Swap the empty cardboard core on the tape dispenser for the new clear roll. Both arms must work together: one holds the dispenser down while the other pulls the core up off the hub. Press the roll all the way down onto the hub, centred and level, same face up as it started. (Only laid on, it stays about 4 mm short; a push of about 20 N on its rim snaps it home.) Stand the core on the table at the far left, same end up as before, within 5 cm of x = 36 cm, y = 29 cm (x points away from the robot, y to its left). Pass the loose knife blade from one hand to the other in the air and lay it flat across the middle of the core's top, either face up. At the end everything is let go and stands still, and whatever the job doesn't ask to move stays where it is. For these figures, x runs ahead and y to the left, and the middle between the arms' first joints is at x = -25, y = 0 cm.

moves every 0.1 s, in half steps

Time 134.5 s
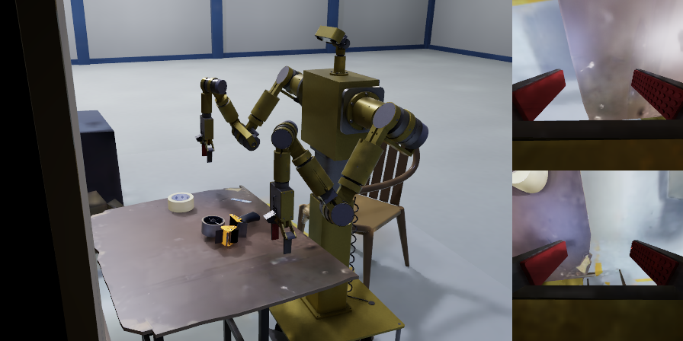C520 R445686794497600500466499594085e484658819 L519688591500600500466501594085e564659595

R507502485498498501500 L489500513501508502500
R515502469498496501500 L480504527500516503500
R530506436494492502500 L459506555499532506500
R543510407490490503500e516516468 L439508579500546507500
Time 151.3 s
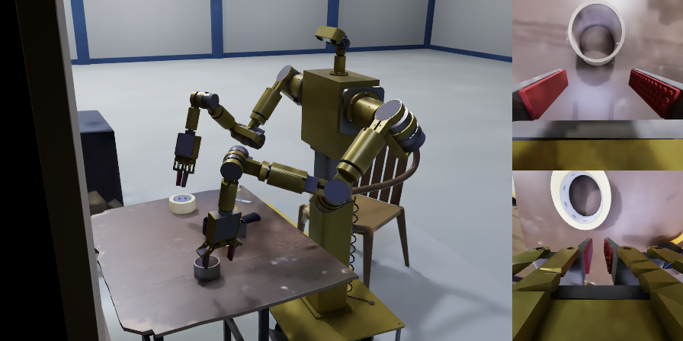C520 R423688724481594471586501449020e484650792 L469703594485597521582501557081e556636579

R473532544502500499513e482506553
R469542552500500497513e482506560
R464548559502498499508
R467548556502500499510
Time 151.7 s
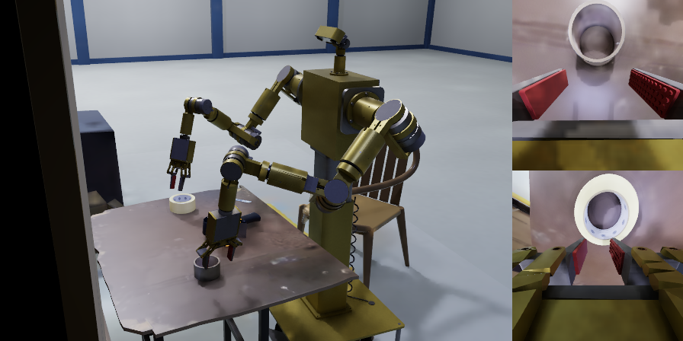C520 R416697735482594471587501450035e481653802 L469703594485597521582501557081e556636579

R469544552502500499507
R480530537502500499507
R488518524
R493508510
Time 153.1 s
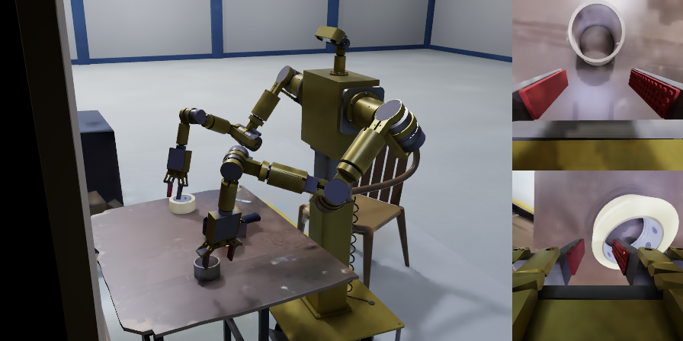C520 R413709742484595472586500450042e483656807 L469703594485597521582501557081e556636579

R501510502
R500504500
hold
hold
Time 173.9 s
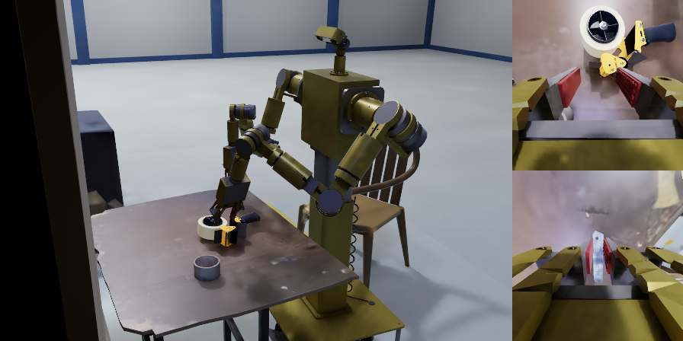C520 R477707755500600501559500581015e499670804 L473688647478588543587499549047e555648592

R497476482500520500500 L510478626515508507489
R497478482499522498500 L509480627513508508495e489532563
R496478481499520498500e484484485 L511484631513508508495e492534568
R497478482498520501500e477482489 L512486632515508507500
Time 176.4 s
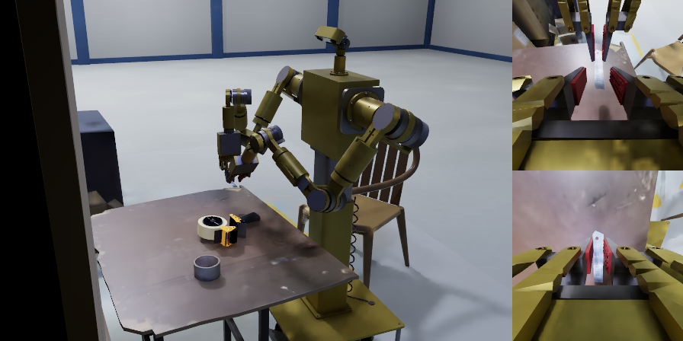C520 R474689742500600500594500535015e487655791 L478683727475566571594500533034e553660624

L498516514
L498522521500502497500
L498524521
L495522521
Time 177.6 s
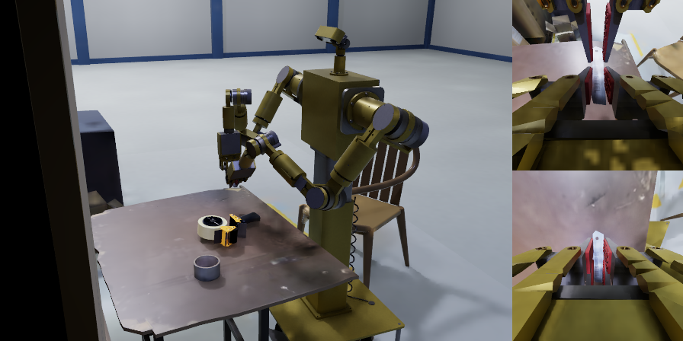C520 R474689742501600500594500535015e487655791 L477691735476567571594499533015e552660628

L500500500500500500495
L500500500500500500495
L500500500500500500504
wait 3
R500500500500500500520
R500500500500500500520
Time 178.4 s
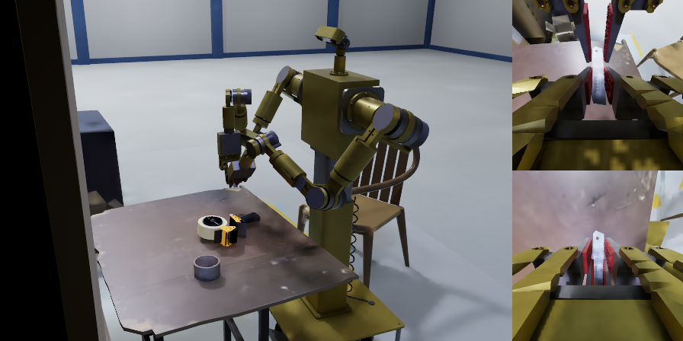C520 R474689742500600500594500535025e487655791 L477691735476567571594499533015e552660628

R500500500500500500515
hold
hold
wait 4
R498494507
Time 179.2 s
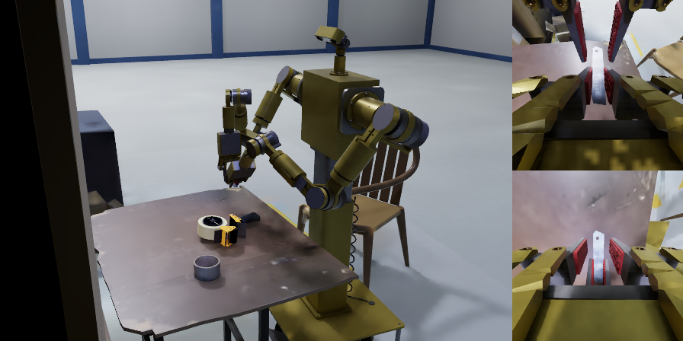C520 R474689742500600500594500535033e487655792 L477691735476567571594499533015e552660628

R494486512
R485476531e468478531 L505498484
R478468551e457472549 L512496469
R460470571501500502513 L514496435500494500500
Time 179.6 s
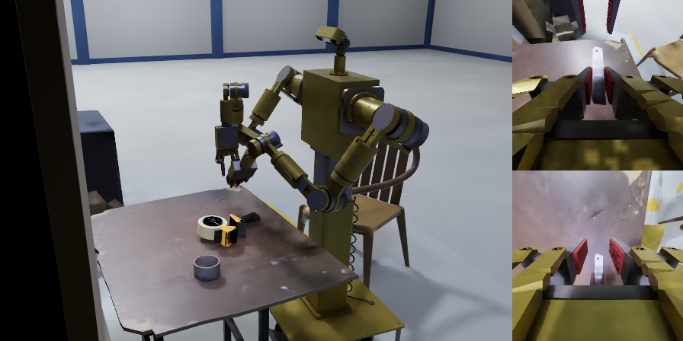C520 R470684750501600500594500535035e481652798 L478690730475566571594499533015e555662624

R455476580501500502513 L515494405500486500500
R466484559500502500513 L505502388500464500500
R478490538500502500506e473478554 L493506379500444500500
R490496520e474476549 L493508379498440501500e597564511
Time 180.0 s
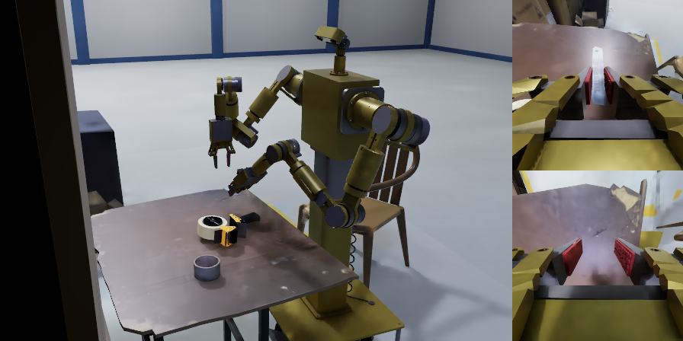C520 R464681761500600500594500535048e476648809 L477690704454567559579500562015e569671615

R494500509 L493508381500442500500e593558536
L491506385502442499500
Re487484522 L491506383500440500500
Re481478529 L492506384500440500500
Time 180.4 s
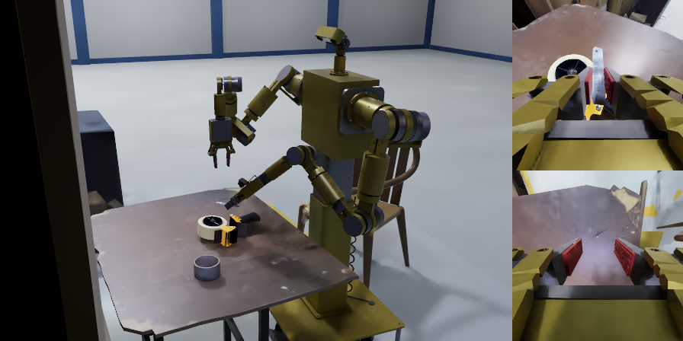C520 R464681762500600500594500535048e474646812 L475691678433567532541498591015e582678616

R496500505 L491506380498442501500
L486504362495442504500e491478444
L491506375496444501500
Re483476527 L492510384500440500500
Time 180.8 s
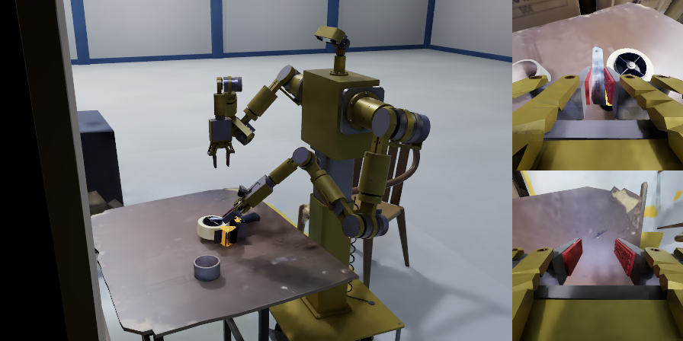C520 R464681762500600500594500535048e473645813 L473692653426567501502500600015e579673603

Re481474529 L491512390500440500500e522536588
R498498504 L493518391500444500500e522534595
L497526401503448500500
L498528402502450499500
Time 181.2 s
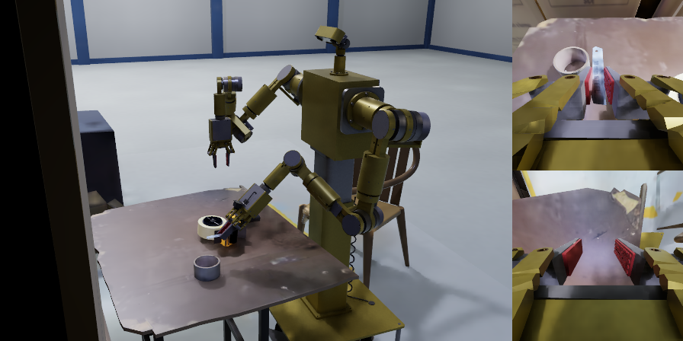C520 R464681762500600500594500535048e471642816 L471697626433567467455500589015e581679619

L498528410500454500500e487500544
Re489482518 L498522440500468500500e492500533
Re489482518 L498514464500480500500
L499506481500490500500
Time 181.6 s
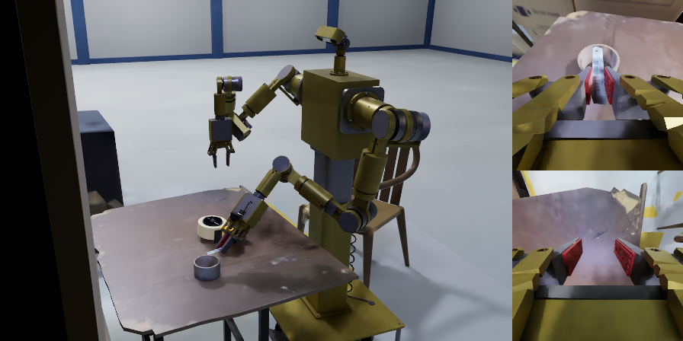C520 R464680762500600500594500535048e470640818 L471701614442567453437500577015e580679624

L498500497
hold
hold
hold
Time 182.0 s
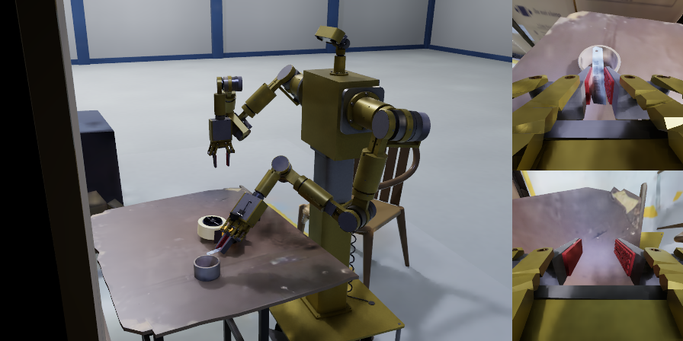C520 R464680762500600500594500535048e470640818 L471701614443567452436500577015e579678625

hold
hold
hold
L496502498
L491506494
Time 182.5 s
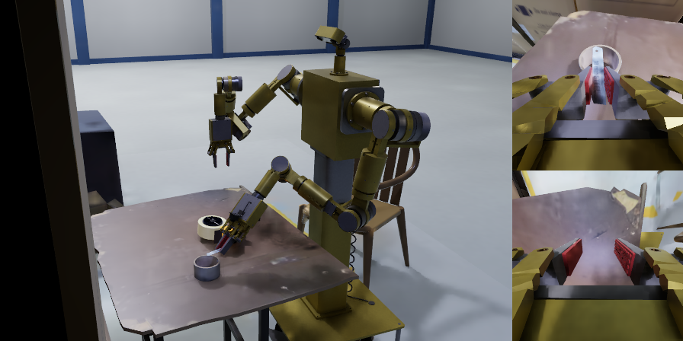C520 R464680762500600500594500535048e470640819 L471701614443567452436500577015e579678625

L479512485
L471516477
L468516474
L468518476
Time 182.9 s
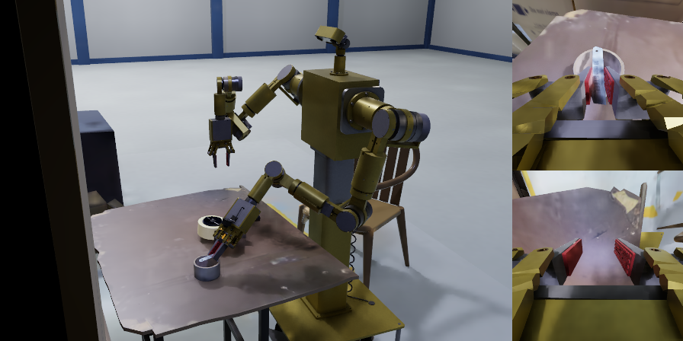C520 R464680762500600500594500535048e470640819 L464705609443567453436500577015e577677622

L479518485e490492475
L494518495e498496477
L498512497
L499506498
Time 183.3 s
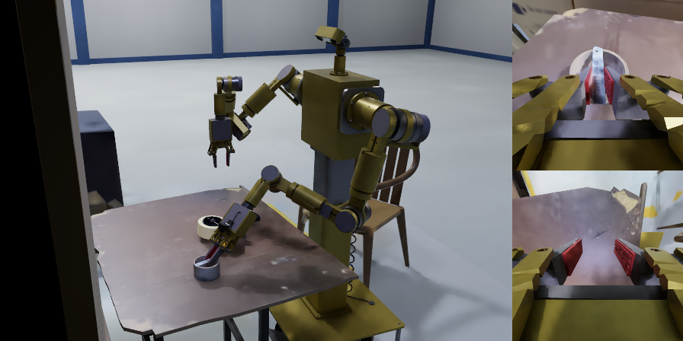C520 R464680762500600500594500535048e470640819 L462707607443567452436500576015e576676619

L500504500
hold
hold
hold
L500500500500502500514
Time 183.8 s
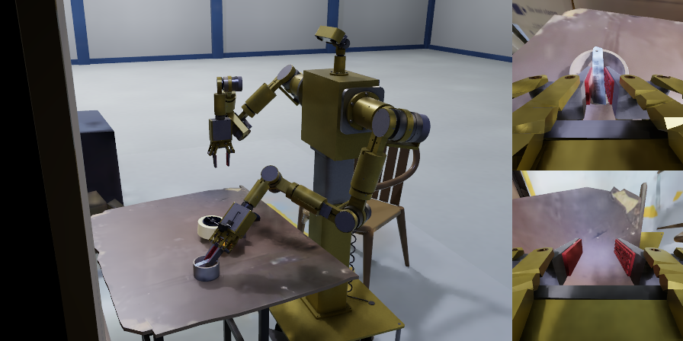C520 R464680762500600500594500535048e470640819 L462707607443566452436499577016e575676619

L500500500500502500512
L502500499500500500509
hold
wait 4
L500494500
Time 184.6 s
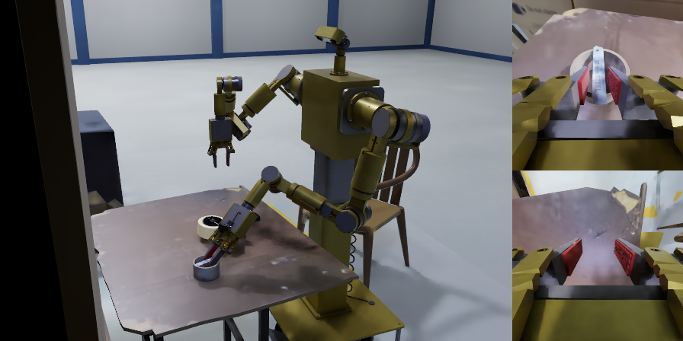C520 R464680762500600500594500535048e470640819 L462708607443567452436499577025e576676618

L500488500
L501472502
L502460503
L522452523500500500511
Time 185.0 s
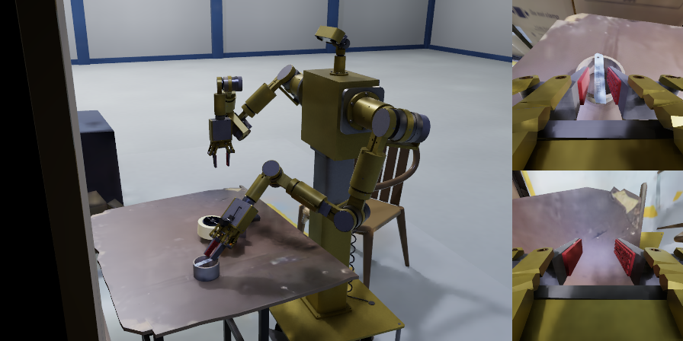C520 R464680762500600500594500535048e470640819 L464701608443567452436500577027e574675620

L544450540500500500511
L549450546501500502518
L555454549501500502513
L539468536500502500512
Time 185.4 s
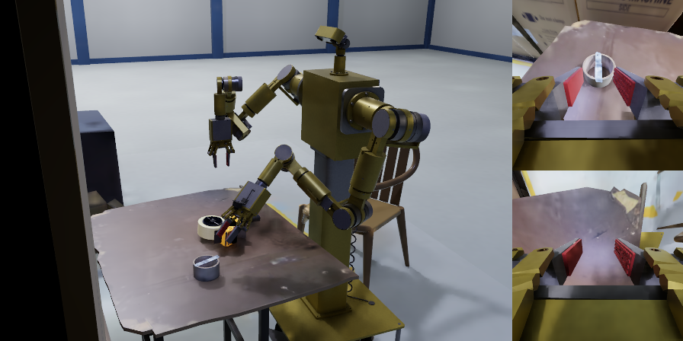C520 R464680762500600500594500535048e470640819 L474691617443566452436500577045e575676625

L522482523502502499506
L510492510
hold
hold
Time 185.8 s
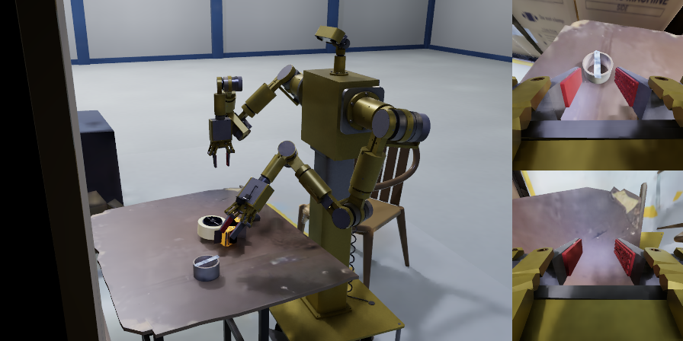C520 R464680762500600500594500535048e470640819 L476689619443567453436499577048e575676626

hold
hold
hold
hold
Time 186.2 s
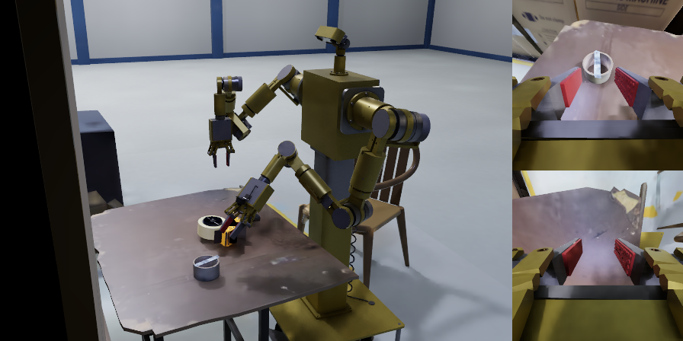C520 R464680762500600500594500535048e470640819 L476689619443567453436499577048e575676626

hold
hold
hold
hold
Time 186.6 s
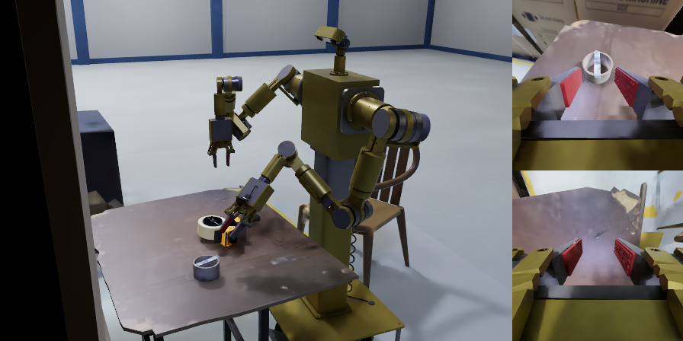C520 R464680762500600500594500535048e470640819 L476689619443567453436499577048e575676626

hold
hold
hold
hold
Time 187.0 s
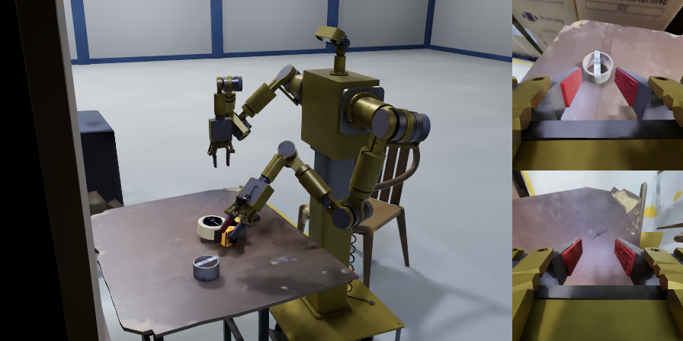C520 R464680762500600500594500535048e470640819 L476689619443567453436499577048e575676626

done
